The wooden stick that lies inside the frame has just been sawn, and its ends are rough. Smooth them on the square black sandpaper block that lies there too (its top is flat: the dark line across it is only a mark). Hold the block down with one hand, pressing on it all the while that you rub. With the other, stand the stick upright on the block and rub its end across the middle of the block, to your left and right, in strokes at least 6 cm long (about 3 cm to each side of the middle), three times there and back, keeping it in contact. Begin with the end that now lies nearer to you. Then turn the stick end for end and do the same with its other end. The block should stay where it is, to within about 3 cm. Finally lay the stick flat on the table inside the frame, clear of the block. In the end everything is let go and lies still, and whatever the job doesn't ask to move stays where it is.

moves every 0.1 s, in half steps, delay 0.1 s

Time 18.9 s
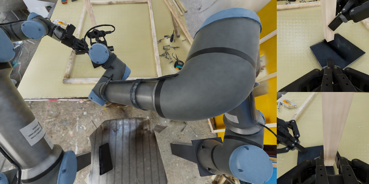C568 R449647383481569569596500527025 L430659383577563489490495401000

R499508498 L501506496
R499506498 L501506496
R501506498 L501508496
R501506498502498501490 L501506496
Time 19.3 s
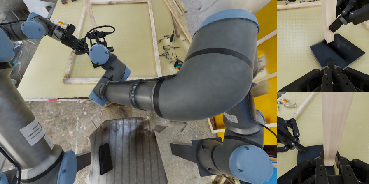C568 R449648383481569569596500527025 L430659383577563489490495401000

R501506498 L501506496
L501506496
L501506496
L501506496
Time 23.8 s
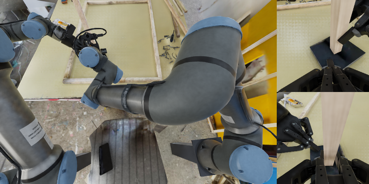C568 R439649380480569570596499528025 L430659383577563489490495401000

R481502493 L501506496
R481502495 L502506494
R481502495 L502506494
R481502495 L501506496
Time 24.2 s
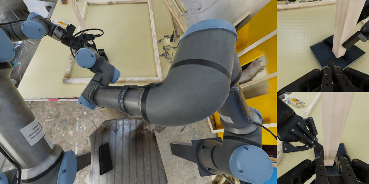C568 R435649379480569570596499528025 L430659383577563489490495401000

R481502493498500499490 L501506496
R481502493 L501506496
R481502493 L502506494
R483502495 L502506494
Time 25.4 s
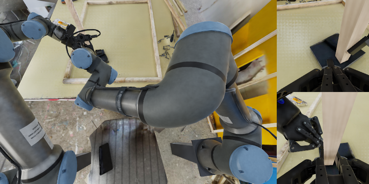C568 R432649377480570569596500528025 L430659383577563489490495401000

R500500500 L502506494
R479500494 L502506494
R486500496 L501506496
R492500498 L501506496
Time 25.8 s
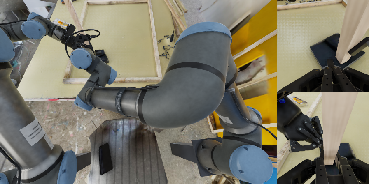C568 R431649377480570569596499528025 L430659383577563489490495401000

L502506494
L502506494
L502506494
L501506496
L501506496
R507498504498502499490 L502506494
R514498508 L502506494
R520498509496502499490 L502506494
R522498510496500499490 L501506496
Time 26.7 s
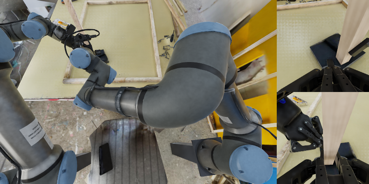C568 R432649377481570569596500527025 L430659383577563489490495401000

R521498508494500498490 L502506494
R521498508 L502506494
R521498508496500499490 L502506494
R521498508496500499490 L501506496
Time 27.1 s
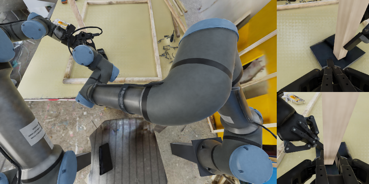C568 R435649378481572567596500527025 L430659383577563489490495401000

R521498508 L501506496
R521498508 L502506494
R521498508 L502506494
R521498508 L502506494
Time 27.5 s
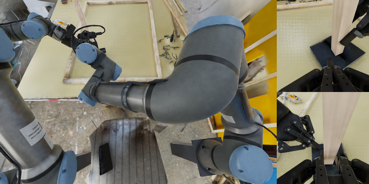C568 R438649379481573565596500528025 L430659383577563489490495401000

R521498508 L502506494
R523498508 L502506494
R523498508 L501506496
R521498508 L502506494
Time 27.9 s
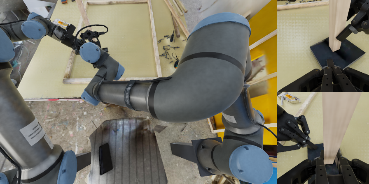C568 R442649380481573565596500528025 L430659383577563489490495401000

R521498508 L502506494
R521498508 L502506494
R521498508 L502506494
R521498508498500499490 L502506494
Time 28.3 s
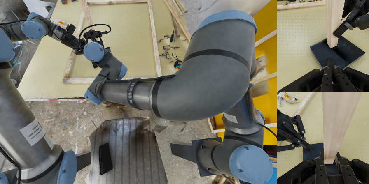C568 R445649381481573565596500528025 L430659383577563489490495401000

R519498507 L502506494
R519498507 L502506494
R507500504 L502506494
R498500501 L501506496
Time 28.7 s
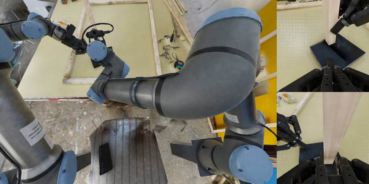C568 R448649382481574565596500528025 L430659383577563489490495401000

R488500499 L502506494
R482500497 L502506494
R481500495 L502508494
R481500495 L501506496
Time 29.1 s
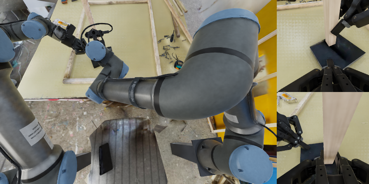C568 R446649381481574565596500528025 L430659383577563489490495401000

R481500495 L502506494
R481500495 L502506494
R481500495 L502508494
R481500495 L502506494
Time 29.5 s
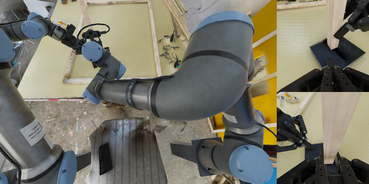C568 R443649380482574565596500528025 L430659383577563489490495401000

R481500495498500499490 L502506494
R481500495 L502506494
R481500495 L502506494
R481500495 L502506494
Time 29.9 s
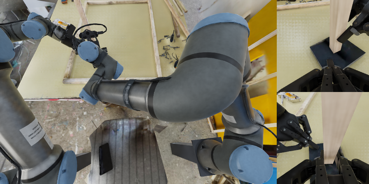C568 R440649380482575564596500527025 L430659383577563489490495401000

R481500495 L502506494
R481500495 L502506494
R481500495 L502506494
R481500495 L502506494
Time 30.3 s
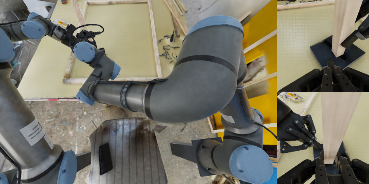C568 R436649379482575564596500528025 L430659383577563489490495401000

R481500495 L502506494
R481500495 L502506494
R481500495 L502506494
R481500495 L502506494
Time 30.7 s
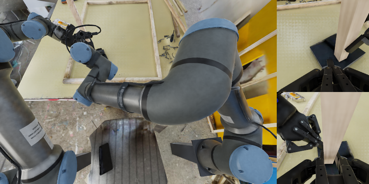C568 R433649378482575564596500528025 L430659383577563489490495401000

R483500495 L502506494
R484500498 L502506494
R494498500 L502506494
R503498503498500499490 L502506494
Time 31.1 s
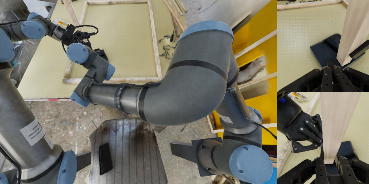C568 R430649377482575564596500528025 L430659383577563489490495401000

R514498504 L502506494
R519498505 L502506494
R521498508 L502506494
R521498508 L502506494
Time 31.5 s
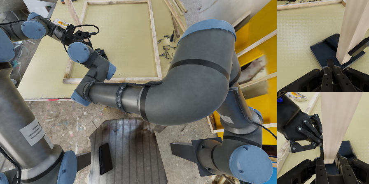C568 R432649377482575563596500528025 L430659383577563489490495401000

R521498508 L502506494
R523498508 L502506494
R520498509 L502506494
R520498509 L502506494
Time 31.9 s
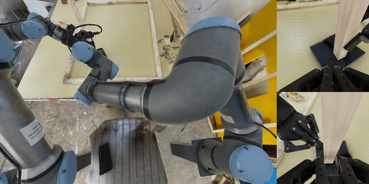C568 R435649378482575563596500528025 L430659383577563489490495401000

R521498508 L502506494
R523496508 L502506494
R521498508 L502506494
R521498508 L502506494
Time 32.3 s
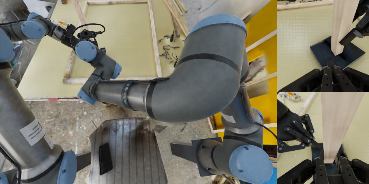C568 R439649379482575563596500528025 L430659383577563489490495401000

R521498508 L502506494
R521498508 L501506496
R515498506 L502506494
R513498506 L502506494
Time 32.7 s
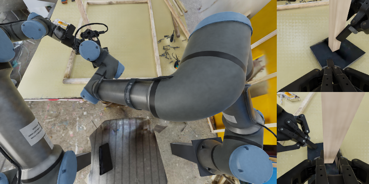C568 R442649380482575563596500528025 L430659383577563489490495401000

R513498506498502499490 L502508494
R515498506 L502506494
R513498506 L502506494
R513498506 L502506494
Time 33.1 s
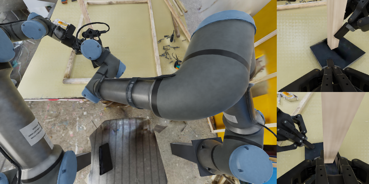C568 R444649380482576563596500527025 L430659383577563489490495401000

R511498505 L502506494
R511498505 L502506494
R509498504 L502506494
R509498504 L502506494
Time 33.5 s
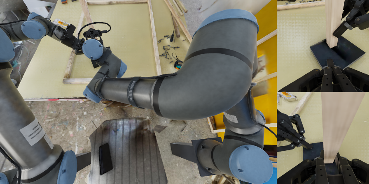C568 R445649381482576563596500527025 L430659383577563489490495401000

R509498504 L502506494
R509498504 L502506494
R509498504 L502506494
R507498504 L502506494
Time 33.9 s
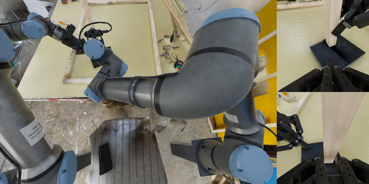C568 R446649381482576563596500527025 L430659383577563489490495401000

R507498504 L502506494
R507498504 L502506494
R509498504 L502506494
R509498504 L502506494
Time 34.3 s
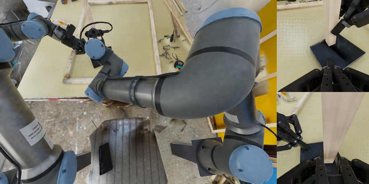C568 R447649381482576563596500527025 L430659383577563489490495401000

R509498504 L502506494
R507500504 L502506494
R507500504 L502506494
R507500504 L502506494
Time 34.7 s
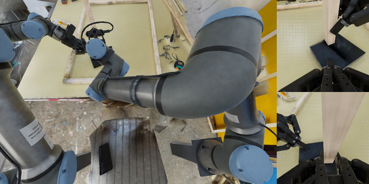C568 R448649382482576563596500527025 L430659383577563489490495401000

R505500503 L502506494
R506500502 L502506494
R504500501 L502506494
R504500501 L502506494
L502506494
L502506494
L502506494
L502506494
L502506494
L502506494
L502506494
L502506494
L502506494
R498500501 L502506494
R494500500 L502506494
R486500498498500499490 L502506494
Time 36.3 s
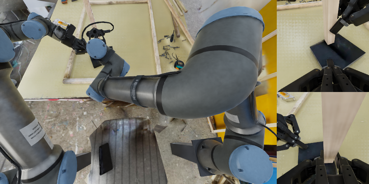C568 R448649382482576563596500527025 L430659383577563489490495401000

R483500495 L502506494
R479500494 L502506494
R481500495 L502506494
R481500495498500499490 L502506494
